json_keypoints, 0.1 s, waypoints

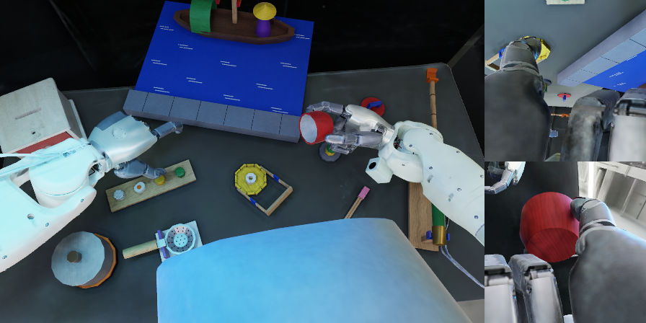R 452 -139 187, -26 93 26, -84 -35 41, 59, tips -49 -62 202, -47 -133 201, -20 -77 98, -1 -80 91, 17 -86 81. L 467 178 138, 20 -28 -94, 85 -43 30, 79, tips -58 55 199, -59 147 199, -20 75 101, 0 78 94, 18 84 83. Camera 173 44 791, 36 -4 -93, -11 -99 0
{"right": {"points": [483.6, -250.0, 156.2, 484.9, -124.6, 171.3, 418.7, -152.5, 203.6], "thumb": [-48.7, -62.1, 201.7], "index": [-47.3, -133.0, 201.1], "middle": [-20.2, -76.9, 98.3], "ring": [-0.6, -80.0, 91.4], "little": [16.8, -86.3, 80.9]}, "left": {"points": [443.5, 211.0, 251.2, 509.3, 156.8, 153.2, 424.7, 199.2, 123.2], "thumb": [-58.3, 54.9, 199.3], "index": [-58.9, 146.8, 198.6], "middle": [-20.3, 75.3, 100.6], "ring": [0.5, 77.8, 94.5], "little": [18.3, 83.9, 82.9]}}

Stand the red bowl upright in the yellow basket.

{"right": {"points": [483.5, -250.0, 155.8, 466.9, -132.2, 179.5, 436.9, -144.8, 194.3], "thumb": [-48.7, -62.0, 201.7], "index": [-47.2, -132.7, 201.1]}, "left": {"points": [442.6, 210.2, 252.2, 509.5, 154.1, 155.3, 422.5, 197.7, 123.9], "thumb": [-58.3, 54.9, 199.4], "index": [-58.9, 146.7, 198.6]}}
